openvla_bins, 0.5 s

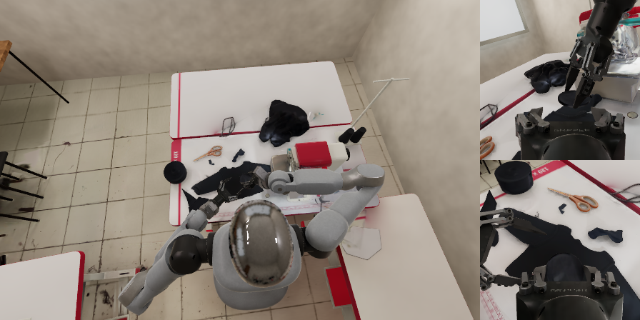R 27 99 1215, -47 1 88, 56 -77 31, 64. L -14 122 1202, 63 -55 54, 68 73 -5, 82. Camera 1285, -2 -39 -92

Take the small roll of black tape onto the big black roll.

123 122 129 128 129 130 123 133 127 130 130 127 127 208
